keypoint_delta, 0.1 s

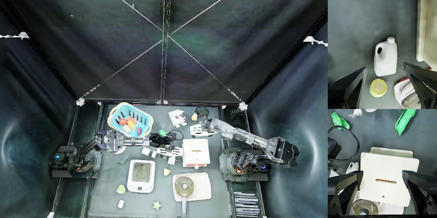R 226 1041 347, -14 98 11, 98 13 12, 60. L 81 1213 254, 18 97 -16, 97 -20 -16, 60. Camera 1261, 3 90 44, 100 -3 0

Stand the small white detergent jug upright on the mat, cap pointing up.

R500500500 L499510488513500520505504523
